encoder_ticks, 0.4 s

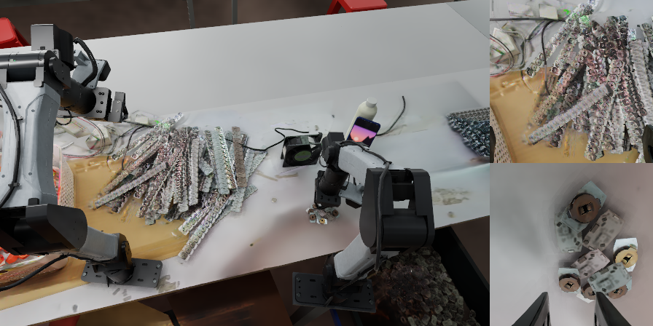R joints 5 90 51 -51 -1 101, 246 -254 44, 0 2 -100, -99 10 1, 31. L joints 12 77 99 -83 6 11, 280 321 323, 49 0 -87, 0 -100 0, 98. Camera -192 -39 842, 57 3 -82, 8 -100 3
2103,3069,2628,1465,2034,3194,31,2189,2929,3179,1102,2118,2171,98

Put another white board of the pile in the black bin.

2123,3073,2650,1446,2045,3221,32,2189,2929,3179,1102,2118,2171,98
